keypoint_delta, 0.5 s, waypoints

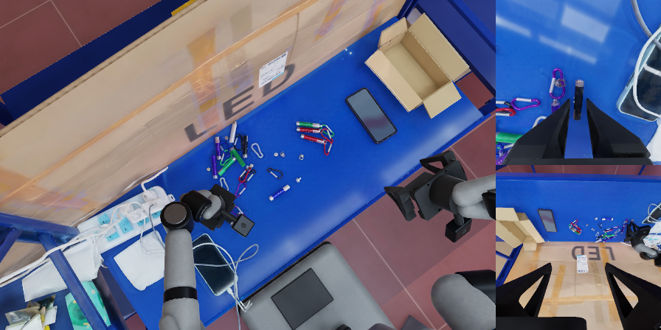R 308 776 159, -32 84 43, -81 0 -59, 89. L -67 1089 122, 17 98 -12, -56 -1 -83, 26. Camera 1102, 0 97 23, 100 0 0

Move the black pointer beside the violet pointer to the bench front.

L500501501503499504497499495
